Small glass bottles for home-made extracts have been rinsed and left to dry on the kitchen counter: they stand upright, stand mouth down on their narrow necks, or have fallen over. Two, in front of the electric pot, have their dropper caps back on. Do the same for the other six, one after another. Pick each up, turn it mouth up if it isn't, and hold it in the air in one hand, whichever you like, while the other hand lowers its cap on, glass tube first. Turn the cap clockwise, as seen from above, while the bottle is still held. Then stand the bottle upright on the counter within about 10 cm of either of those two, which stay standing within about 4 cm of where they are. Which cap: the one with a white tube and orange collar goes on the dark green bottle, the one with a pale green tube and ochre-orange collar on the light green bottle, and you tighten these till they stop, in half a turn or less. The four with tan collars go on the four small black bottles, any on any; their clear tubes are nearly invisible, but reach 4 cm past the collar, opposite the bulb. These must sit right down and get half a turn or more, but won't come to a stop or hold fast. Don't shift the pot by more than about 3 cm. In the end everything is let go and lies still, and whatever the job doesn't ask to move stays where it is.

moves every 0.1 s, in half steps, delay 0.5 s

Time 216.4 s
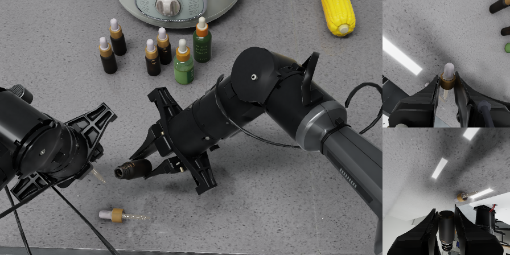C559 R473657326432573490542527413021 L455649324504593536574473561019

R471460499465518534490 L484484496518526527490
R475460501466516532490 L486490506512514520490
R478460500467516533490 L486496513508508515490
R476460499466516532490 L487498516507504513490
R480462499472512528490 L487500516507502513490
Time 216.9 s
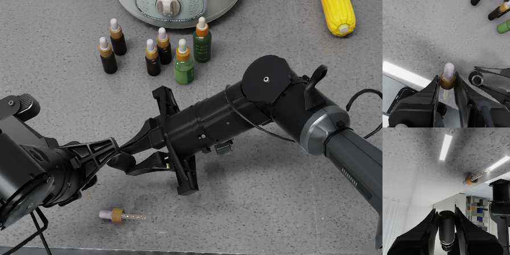C559 R468654326418556489522514403021 L454644317502589546591480536019

R480460499472512528490 L487500516508502511490
R481460497468512531490 L490500515506502510490
R479458498465514534490 L495500511503500506490
R482460495472510528490 L499500506
R485462494479506523490 L500502504
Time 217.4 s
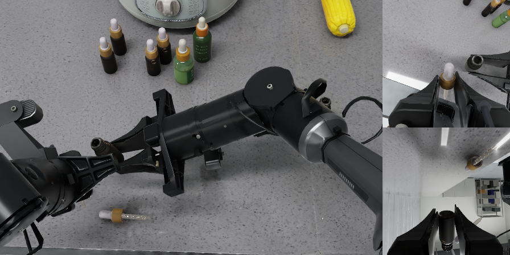C559 R464653327411544491511501401021 L454642315501587549595484527019

R488464492485502519490
R489464490486500518490
R489464490486498518490
R489464490488498519490
R491466491489498517490
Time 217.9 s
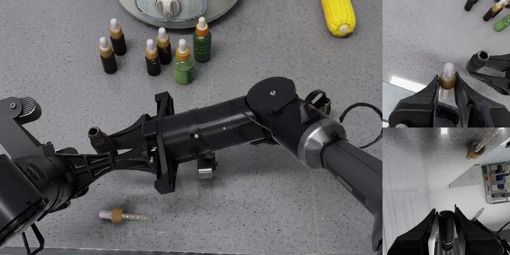C559 R463652328407536495502490400021 L452642317498586551596487526019

R492474494493498514490
R496484495495500509490
R496490498
R500498500
R501500498
